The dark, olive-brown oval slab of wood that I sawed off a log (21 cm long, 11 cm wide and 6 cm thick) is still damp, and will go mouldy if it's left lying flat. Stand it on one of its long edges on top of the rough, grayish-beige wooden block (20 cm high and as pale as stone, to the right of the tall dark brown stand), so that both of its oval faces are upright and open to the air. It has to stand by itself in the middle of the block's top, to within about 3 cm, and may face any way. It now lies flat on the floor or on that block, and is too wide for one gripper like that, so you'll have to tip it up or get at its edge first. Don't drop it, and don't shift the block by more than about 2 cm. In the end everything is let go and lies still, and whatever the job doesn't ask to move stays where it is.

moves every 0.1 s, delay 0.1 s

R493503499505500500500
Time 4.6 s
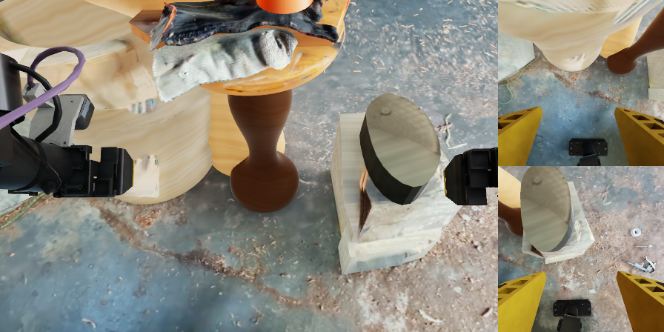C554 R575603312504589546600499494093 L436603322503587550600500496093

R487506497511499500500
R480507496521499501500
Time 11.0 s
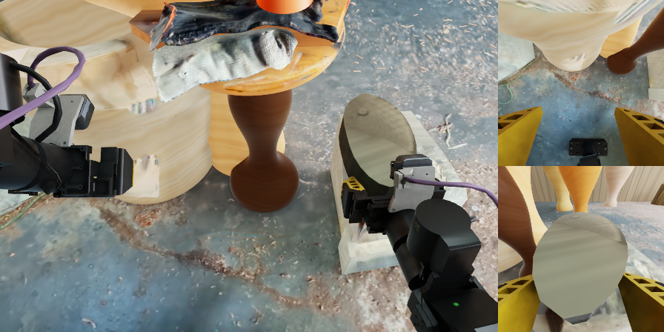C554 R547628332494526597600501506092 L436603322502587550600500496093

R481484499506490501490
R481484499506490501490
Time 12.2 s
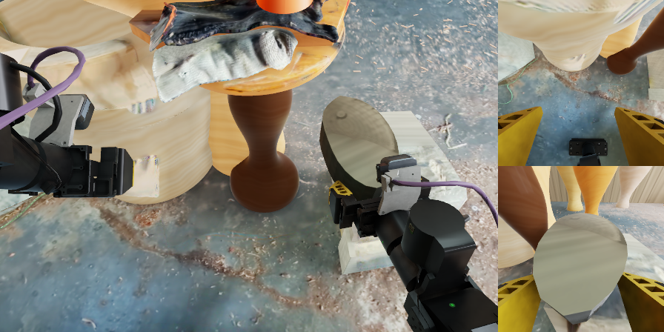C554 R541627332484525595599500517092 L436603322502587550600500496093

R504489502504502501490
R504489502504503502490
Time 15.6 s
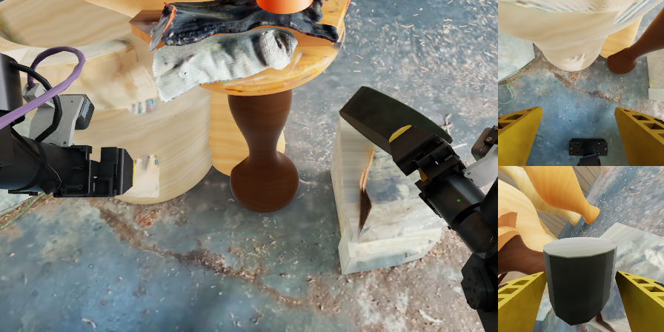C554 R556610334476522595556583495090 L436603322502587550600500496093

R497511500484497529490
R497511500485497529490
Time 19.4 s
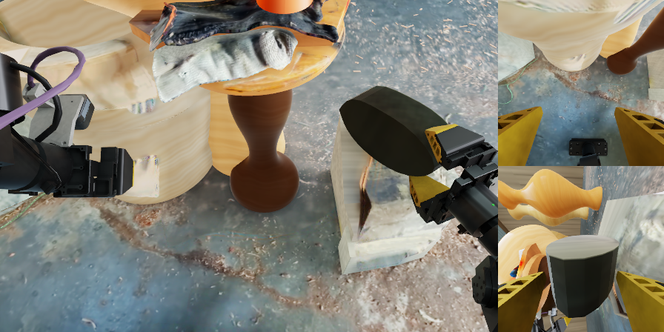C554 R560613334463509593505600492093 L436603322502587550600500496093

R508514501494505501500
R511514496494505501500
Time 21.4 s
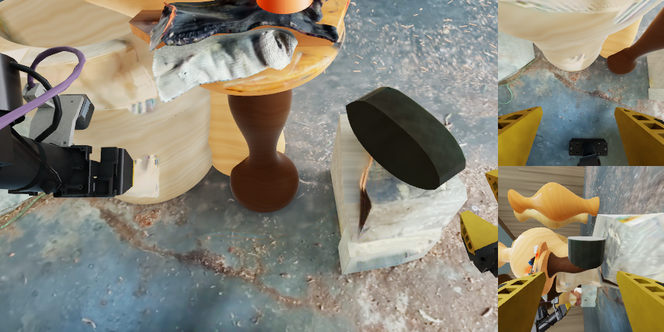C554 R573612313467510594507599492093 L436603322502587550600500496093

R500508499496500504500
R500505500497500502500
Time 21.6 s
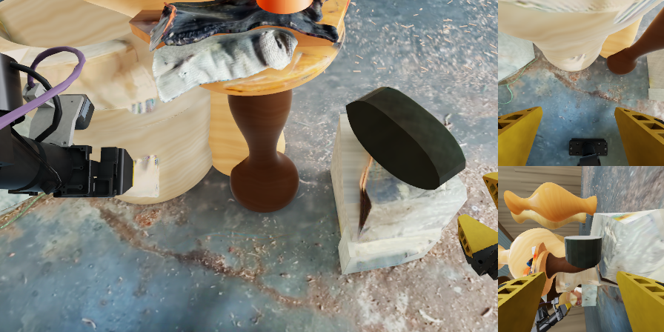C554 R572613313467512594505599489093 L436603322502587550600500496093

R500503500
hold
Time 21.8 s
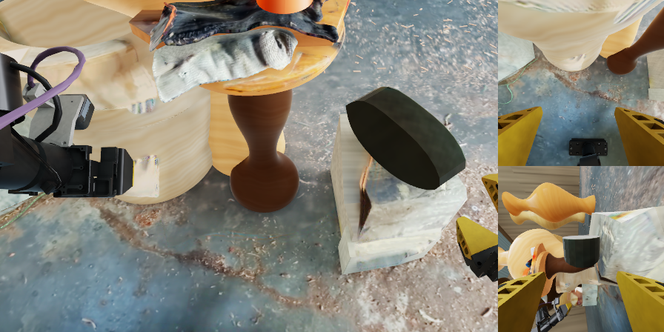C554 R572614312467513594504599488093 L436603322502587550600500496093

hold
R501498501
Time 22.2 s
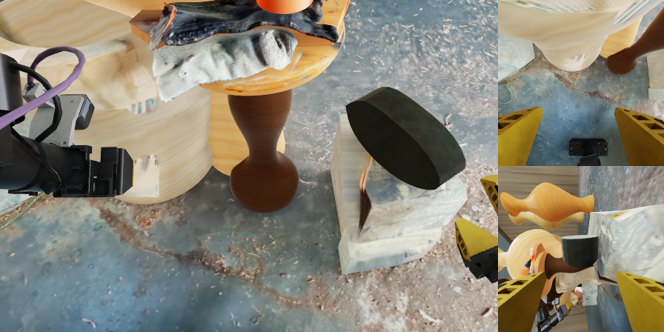C554 R572614312467513593504599487093 L436603322502587550600500496093

R500497500
R500497500
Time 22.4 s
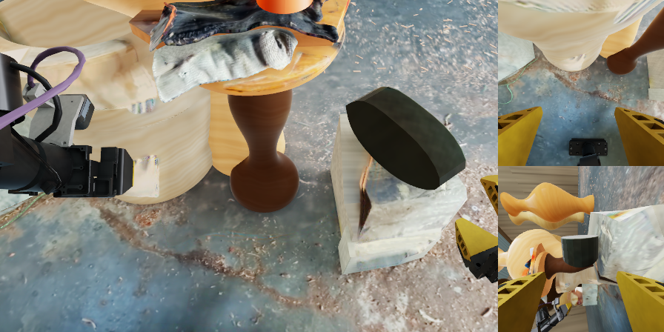C554 R572614312467513593504599487093 L436603322502587550600500496093

R500498500
R500498501
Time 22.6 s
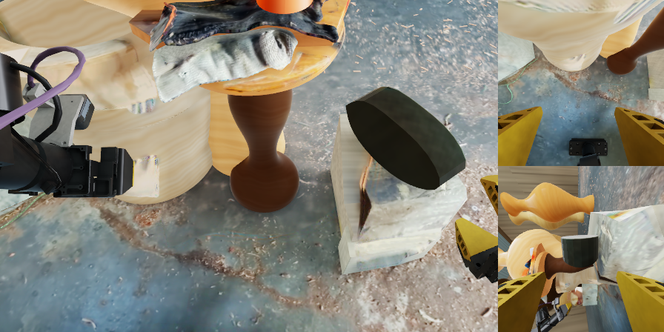C554 R572614312467513593504599487093 L436603322502587550600500496093

R501498501
R501498501
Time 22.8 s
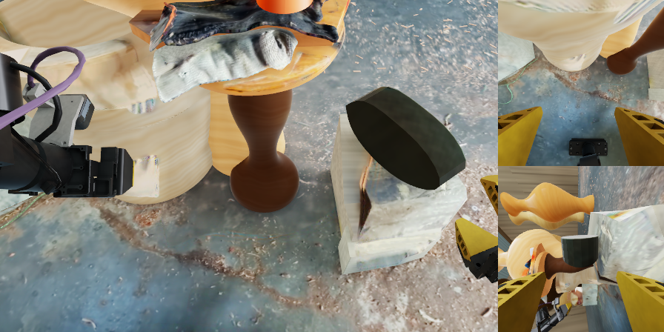C554 R572614312467513593504599487093 L436603322502587550600500496093

R500497500
R500497500
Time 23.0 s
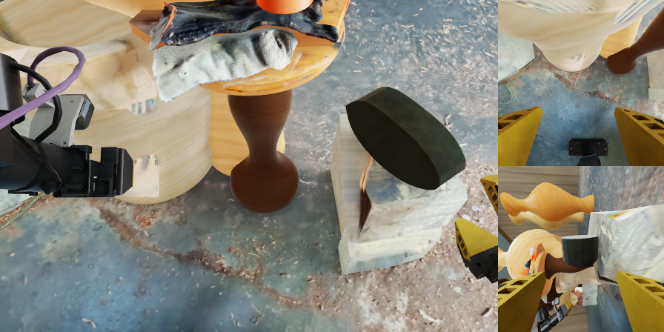C554 R572614312467513593504599487093 L436603322502587550600500496093

R500497500
R500498501
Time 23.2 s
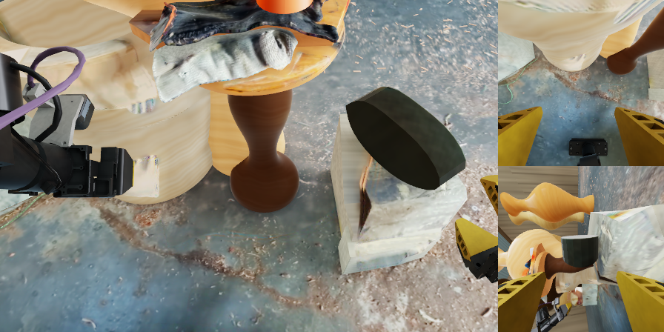C554 R572614312467513593504599487093 L436603322502587550600500496093

R500498500
done
